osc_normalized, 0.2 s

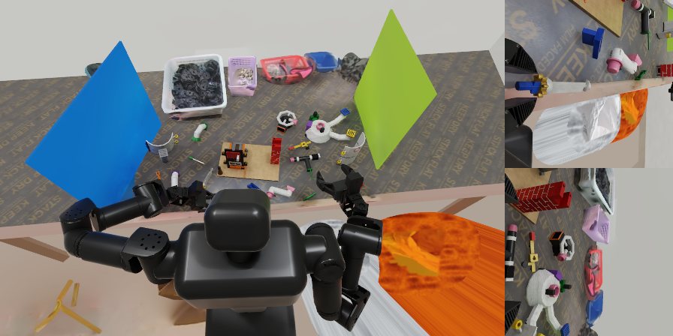R 368 -336 217, 93 25 -26, 26 -97 1, 94. L 301 91 23, 0 -84 -55, -100 0 1, 27. Camera -167 -34 1178, 49 0 -87, -3 -100 -1

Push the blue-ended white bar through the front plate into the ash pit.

[0.000, 0.000, 0.000, 0.000, 0.000, 0.000, -1.00, 0.003, -0.002, 0.000, 0.000, 0.000, 0.000, 1.00]
